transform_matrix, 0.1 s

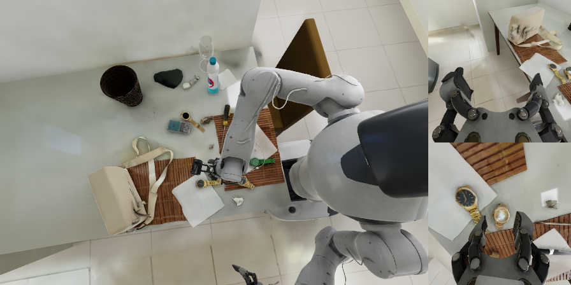R 468 -90 46, 36 -11 -93, -30 -95 -1, 56. L 456 339 248, 93 -26 -27, -27 -96 -1, 121. Camera 459 14 1021, -2 -24 -97, -99 13 -1
right matrix: 0.885 -0.298 0.359 0.468 -0.278 -0.955 -0.107 -0.090 0.374 -0.005 -0.927 0.046; gripper: 0.056
left matrix: 0.259 -0.273 0.926 0.456 -0.088 -0.962 -0.259 0.339 0.962 -0.014 -0.274 0.248; gripper: 0.121

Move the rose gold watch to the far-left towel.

right matrix: 0.880 -0.314 0.356 0.466 -0.290 -0.949 -0.121 -0.089 0.376 0.004 -0.927 0.025; gripper: 0.057
